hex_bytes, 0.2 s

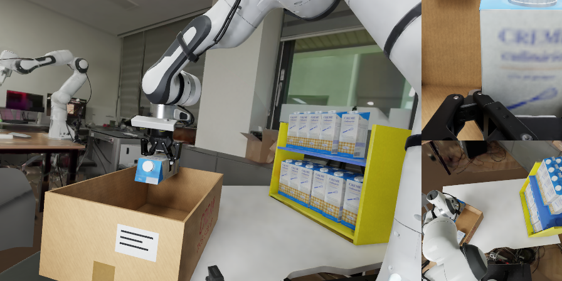R -157 171 761, 3 100 7, -98 1 19, 68. Camera 359, 1 7 100, 99 -12 0

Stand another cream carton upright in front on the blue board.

79576662B7FD87A760A87
